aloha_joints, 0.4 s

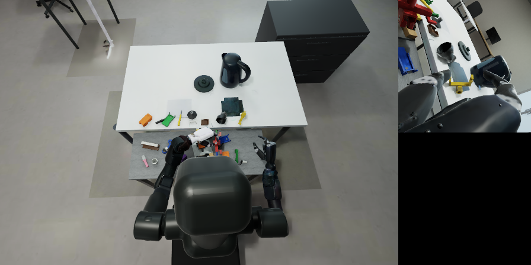R joints 6 -24 -5 -9 -21 -24 -23, 393 -286 148, 78 61 -14, 42 -35 84, 45, tips 0 95 168, -4 160 182, -10 98 117, -31 99 119, -48 100 120. L joints -35 5 -16 -5 34 -6 -52, 400 -65 118, -24 -57 -78, 62 -71 33, 17, tips -7 114 157, -7 158 166, 8 110 110, 33 113 109, 41 114 111. Camera 40 24 1092, 40 1 -92, -2 -100 -2
[-0.608, 0.085, -0.280, -0.090, 0.601, -0.096, -0.908, 0.19, -0.007, 0.114, 0.157, -0.007, 0.158, 0.166, 0.008, 0.110, 0.110, 0.033, 0.113, 0.109, 0.041, 0.114, 0.111, 0.109, -0.426, -0.090, -0.156, -0.365, -0.427, -0.408, 0.50, 0.000, 0.095, 0.168, -0.004, 0.160, 0.182, -0.010, 0.098, 0.117, -0.031, 0.099, 0.119, -0.048, 0.100, 0.120]

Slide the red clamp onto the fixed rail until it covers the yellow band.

[-0.650, 0.120, -0.335, -0.069, 0.570, -0.138, -0.846, 0.00, -0.007, 0.114, 0.157, -0.007, 0.158, 0.166, 0.008, 0.110, 0.110, 0.033, 0.113, 0.109, 0.041, 0.114, 0.111, 0.050, -0.602, 0.131, -0.079, -0.630, -0.451, -0.762, 0.47, 0.000, 0.096, 0.168, -0.004, 0.159, 0.182, -0.010, 0.098, 0.117, -0.031, 0.099, 0.119, -0.048, 0.100, 0.120]
